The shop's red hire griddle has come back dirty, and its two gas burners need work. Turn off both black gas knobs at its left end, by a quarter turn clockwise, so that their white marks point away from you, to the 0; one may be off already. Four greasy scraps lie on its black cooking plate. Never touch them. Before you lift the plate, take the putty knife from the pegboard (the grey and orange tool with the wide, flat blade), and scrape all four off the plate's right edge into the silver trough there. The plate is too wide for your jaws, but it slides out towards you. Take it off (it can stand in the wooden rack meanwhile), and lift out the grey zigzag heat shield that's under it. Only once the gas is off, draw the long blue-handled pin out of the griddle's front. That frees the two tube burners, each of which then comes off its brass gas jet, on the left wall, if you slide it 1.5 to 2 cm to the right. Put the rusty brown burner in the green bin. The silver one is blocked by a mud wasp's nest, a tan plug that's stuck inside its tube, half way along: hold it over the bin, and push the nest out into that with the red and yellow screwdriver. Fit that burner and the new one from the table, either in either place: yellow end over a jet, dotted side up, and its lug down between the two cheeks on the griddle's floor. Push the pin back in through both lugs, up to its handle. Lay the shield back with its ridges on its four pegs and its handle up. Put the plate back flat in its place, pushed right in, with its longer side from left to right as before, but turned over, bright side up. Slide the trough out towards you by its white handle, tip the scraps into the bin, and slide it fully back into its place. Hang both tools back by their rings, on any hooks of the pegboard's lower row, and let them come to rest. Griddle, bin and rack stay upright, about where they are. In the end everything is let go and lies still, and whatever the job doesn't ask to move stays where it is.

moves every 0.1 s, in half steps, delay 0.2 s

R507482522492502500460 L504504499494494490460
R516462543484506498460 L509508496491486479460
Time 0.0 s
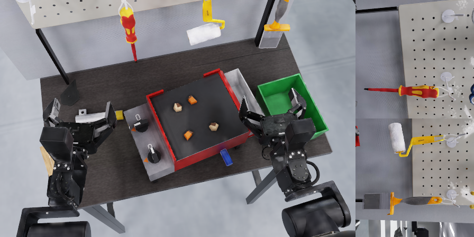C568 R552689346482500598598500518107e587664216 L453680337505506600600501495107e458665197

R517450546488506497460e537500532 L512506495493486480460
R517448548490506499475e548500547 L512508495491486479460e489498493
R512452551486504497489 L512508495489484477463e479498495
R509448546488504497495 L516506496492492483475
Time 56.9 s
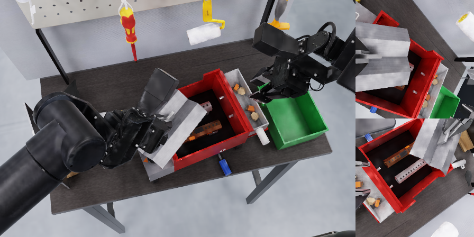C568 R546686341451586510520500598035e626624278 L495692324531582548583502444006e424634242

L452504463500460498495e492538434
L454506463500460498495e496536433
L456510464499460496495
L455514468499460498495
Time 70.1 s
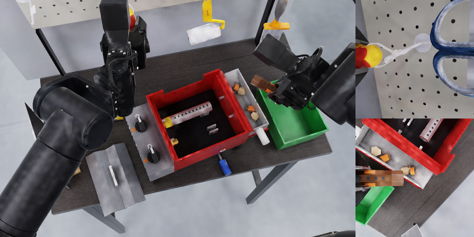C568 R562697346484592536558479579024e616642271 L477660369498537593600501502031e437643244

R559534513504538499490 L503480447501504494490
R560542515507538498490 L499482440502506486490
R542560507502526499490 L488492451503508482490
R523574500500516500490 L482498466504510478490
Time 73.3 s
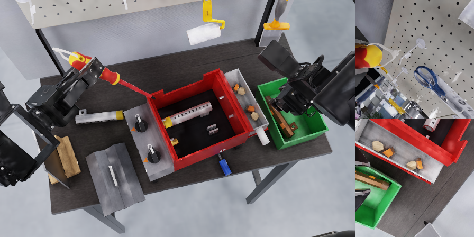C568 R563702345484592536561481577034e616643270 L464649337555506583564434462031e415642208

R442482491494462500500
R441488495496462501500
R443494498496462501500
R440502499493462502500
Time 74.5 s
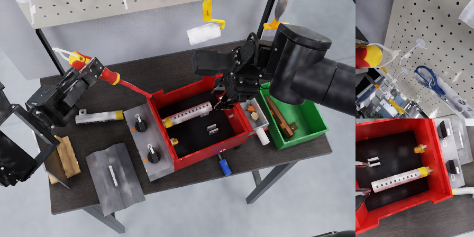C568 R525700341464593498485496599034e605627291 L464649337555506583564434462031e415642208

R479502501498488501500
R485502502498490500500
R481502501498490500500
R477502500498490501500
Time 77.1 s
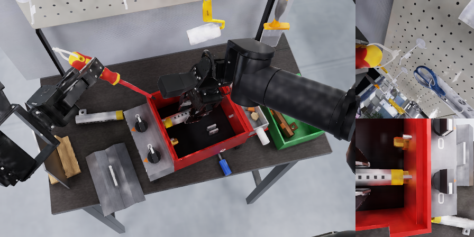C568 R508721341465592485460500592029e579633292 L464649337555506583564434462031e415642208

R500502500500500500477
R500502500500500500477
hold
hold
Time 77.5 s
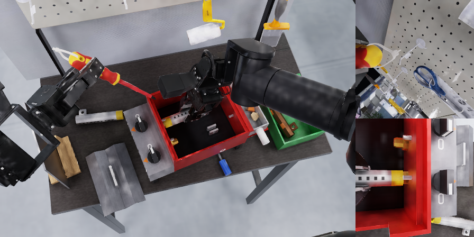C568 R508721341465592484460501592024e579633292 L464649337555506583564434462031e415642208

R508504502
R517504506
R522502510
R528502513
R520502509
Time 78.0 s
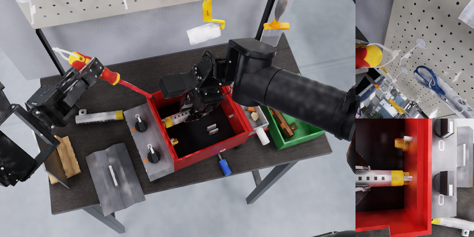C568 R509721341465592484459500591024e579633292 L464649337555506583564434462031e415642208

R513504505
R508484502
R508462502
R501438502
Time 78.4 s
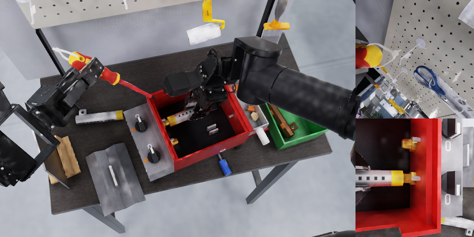C568 R512721342465592484459500591024e582632293 L464649337555506583564434462031e415642208

R498426501
R497420503
R499444506
R509446504500504506490
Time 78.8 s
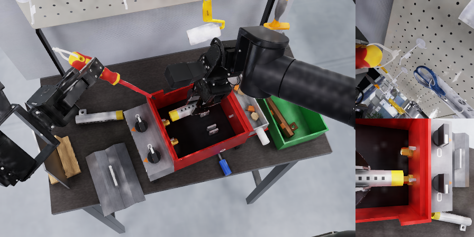C568 R513712342466593484460501591024e587630294 L464649337555506583564434462031e415642208

R523440500498506510490
R526434503499506512490
R543454503497512520490
R560472499495518528490
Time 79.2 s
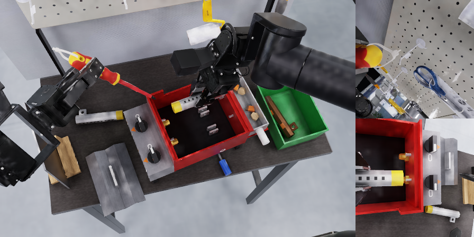C568 R514700342463591484461500592024e594626295 L464649337555506583564434462031e415642208

R554494497497514520490
R545496495498512516490 L530504505
R539490493496512522490 L560508509502502500490
R556494500496514522490 L580506510
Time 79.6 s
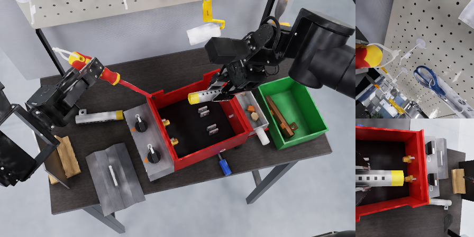C568 R524693342449585486470497595024e609625290 L464649337555506583564434462031e415642208

R537500499497510512490 L550500507
R534500496497510512490 L549500508504504501490
R538494495497512520490 L559504511
R558500498496514522490e544508458 L578506512
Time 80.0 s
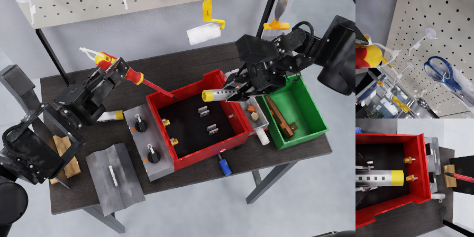C568 R532692341436576489478496597024e619626284 L476651338556505583564434460031e420647211

R537504499497510512490e524510471 L550500507502502500490
R535512499497510514490 L549500508502504500490
R542512498497512520490 L559504513504504501490
R560524499495516519490 L578506512
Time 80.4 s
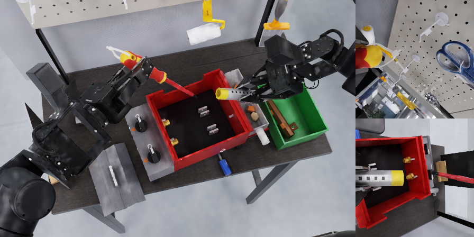C568 R539691341427568492485495599024e625627278 L487653340557505582564435459031e426650215

R540518498495510511490 L550502507
R536524497497510512490 L549502508502502500490
R544528499497512520490 L559506513503502503490
R557544496495514521490 L578508512
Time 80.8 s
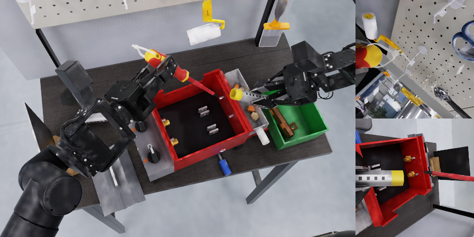C568 R547694340419558497493496600024e628628273 L498654342558504581564436457031e432653219

R536530497495510511490 L549502508
R534530496497510512490 L540506506502504499490
R539528500497512518490 L537512509
R547540495494512517490 L541514508
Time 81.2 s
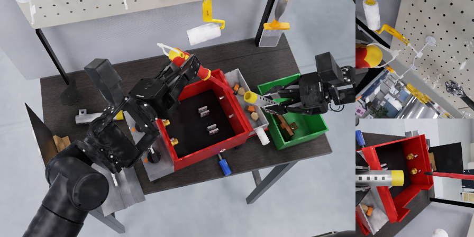C568 R555700340412548502501498600024e627633269 L509656344559503580563437455031e438656223

R534532496497510514490 L535508507
R518516503498506508490 L527508507
R508506502 L525508506
L521508505
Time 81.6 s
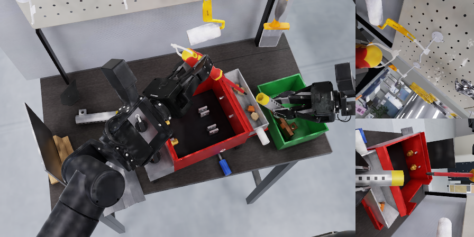C568 R561705340408539506507500600024e624638268 L515658345560502580563437455031e442657225

R500496502 L517506504
R500496502 L516504504
L516504504
L516504504
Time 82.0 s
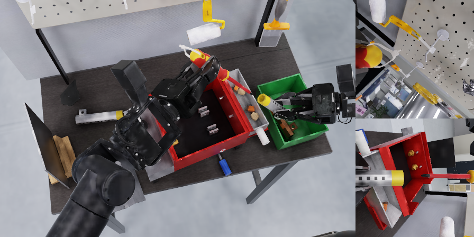C568 R562706340408538507508501600024e623639268 L519660346560502580563437455031e446657226

L514504503e495494513
L508500502e491492512
hold
hold
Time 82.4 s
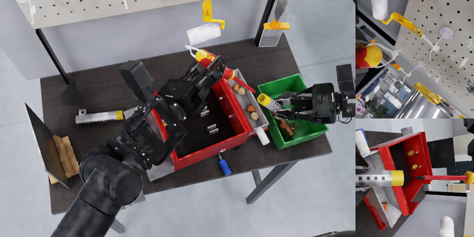C568 R562706340408538507508501600024e623639268 L522661346560502580562436455031e447657227

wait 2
L509512498497496503490
L519522497495492505490
L534532494496494501490
L541538492
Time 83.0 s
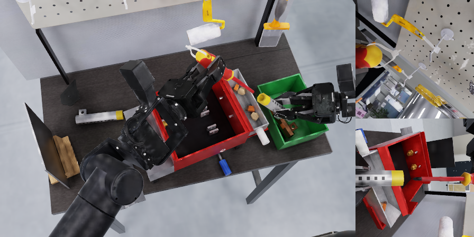C568 R562706340408538507508501600024e623639268 L522662347559503581564437456031e446657228

L543544492e523504508
L543542492e522500512
L538536495
L534526496
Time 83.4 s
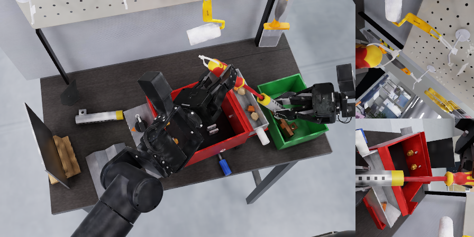C568 R562706340408538507508501600024e623639268 L529670346556505583566437459031e452659228

L530522497
L528522497
L526524494e511496513
L529528493e509494515
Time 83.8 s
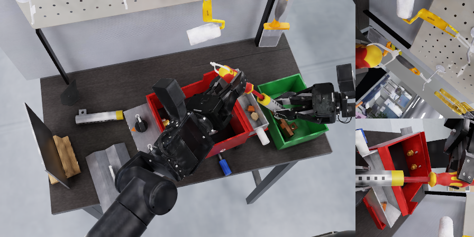C568 R562706340408538507508501600024e623639268 L535675346556505582566437459031e457659230

L528526495
L525520498
L517512498
L509506498
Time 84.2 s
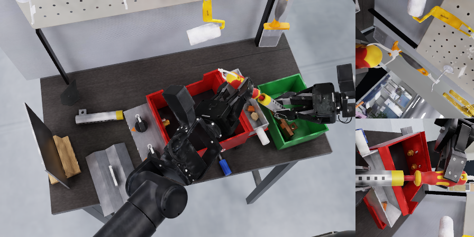C568 R562706340408538507508501600024e623639268 L539680345556505582566437459031e459658232

L484480500
L465460501
L449448506e435484504
L447446507e434482506
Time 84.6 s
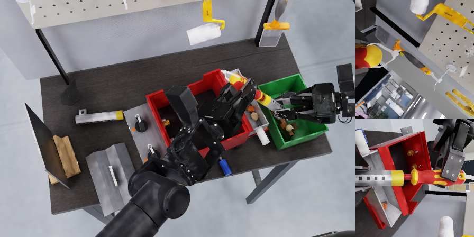C568 R562706340408538507508501600024e623639268 L539679345557506582565436459031e458658232

L449446506
L450446504
L447444505
L447444505
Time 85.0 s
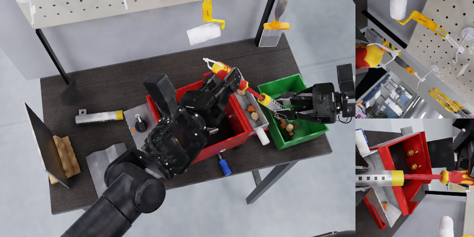C568 R562706340408538507508501600024e623639268 L530671345557506582565436459031e448656232

L468466504
L487486503
hold
hold
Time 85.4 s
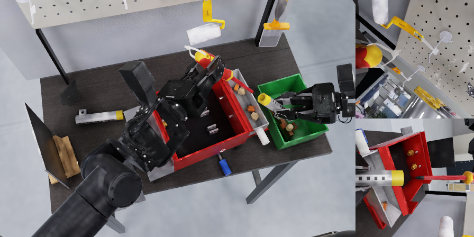C568 R562706340408538507508501600024e623639268 L521661346557505582566437459031e439652232

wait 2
L477494502498492514490
L451490506496484526490
L438482507496482530490
L438480507498480531490
L438480507498480531490
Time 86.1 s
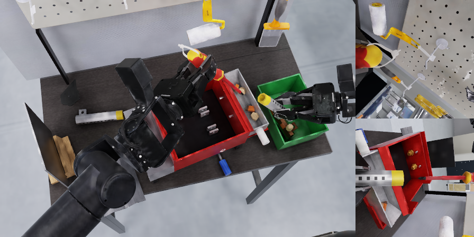C568 R562706340408538507508501600024e623639268 L515661347549514586575444466031e436651232

L440480507496482530490
L438478509498482531490
L438478509498480531490
L440480509496480530490
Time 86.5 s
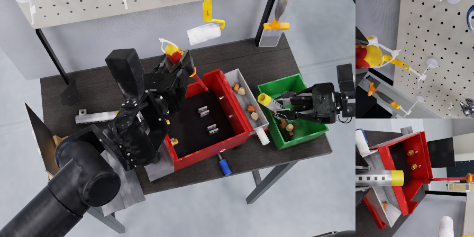C568 R562706340408538507508501600024e623639268 L503659348532526591590461480031e429646233

L441480512498482531490
L441480520498482531490e497486520
L442484526496480530490e504486524
L450486543497480526490
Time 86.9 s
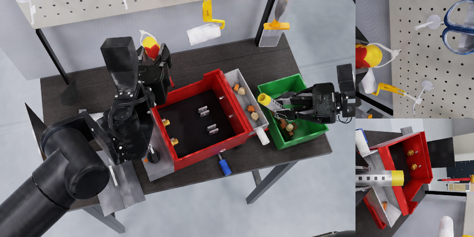C568 R562706340408538507508501600024e623639268 L490656350512534593598482494031e426642236

L453492556497482526490
L473494541500490516490
L488500538500496506490
L491510545
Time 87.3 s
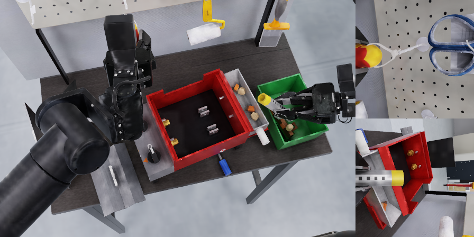C568 R562706340408538507508501600024e623639268 L479655358493537593600501507031e428639242

R483478496502496490490 L490514541
R465454491503490480490 L494512531
R456440487504484478490 L497514526
R471460493503490486490 L499508518
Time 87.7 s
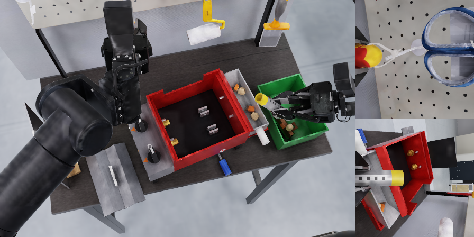C568 R560704339410542506507500600024e626636268 L477657365491537592600503508031e431637246

R467464494505490487490 L497504520
R459462490504486478490 L493502527
R453450492505486479490 L491500529
R446462492506484475490 L496508517
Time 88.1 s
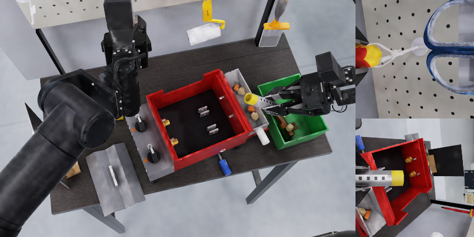C568 R555697337415552501500498600024e632629268 L477659369492537592600503508031e433637248

R437480486506480469490 L500518508
R425490485506478469490 L501518502
R425498485508478469490 L502512500
R426506483506478469490 L502506499500500502520
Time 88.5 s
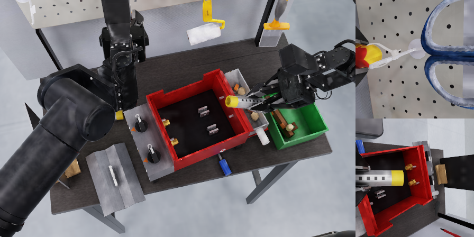C568 R544691335427568493488496599024e631624273 L475660373491537593600503508031e434636250

R423508485506478469490 L502506499500500502520
R425512485506480467490 L502506499500500500517
R427516486506480467490 L502504499500500500505
R453508490504486483490 L500506498
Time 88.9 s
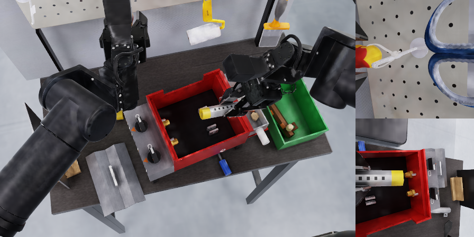C568 R529693332449585487471498596024e618626284 L475661373491536593600503508046e435636250

R472530497502492490490e458516510 L500506498
R484558500502494486490 L500506498
R476560488499494487490 L502506499
R488562491500496494490 L504498478
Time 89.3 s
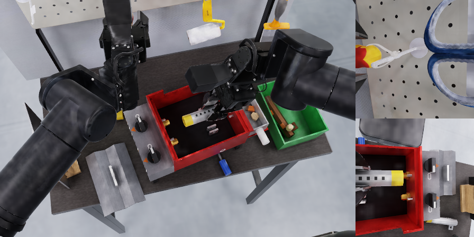C568 R520697331462592486462499593024e606628289 L475661373491536593600503508049e434637250

R500570500 L504490460
R505572497 L503488455
R503542495 L496500451494508507484
R502514499 L492510442488516514484
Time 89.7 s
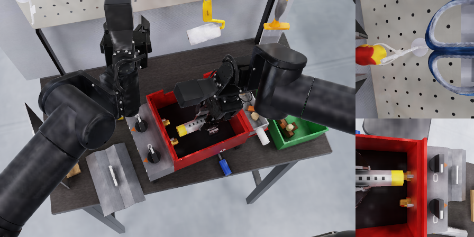C568 R518708330466593485460500592024e600632290 L476659369491536593600503508049e433637248

L482522450486522521488
L479528462486526523500
L475530469485524525500
L474528471485524525500
